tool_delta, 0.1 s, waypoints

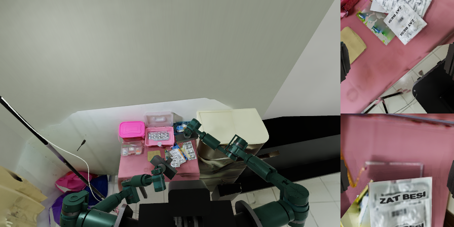R 99 1178 703, 3 93 37, 98 -11 18, 80. L -34 1072 464, 15 86 48, 77 20 -60, 80. Camera 1221, -1 77 63, 100 2 0

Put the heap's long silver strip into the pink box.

R499502502500499501500 L500500500500500501499
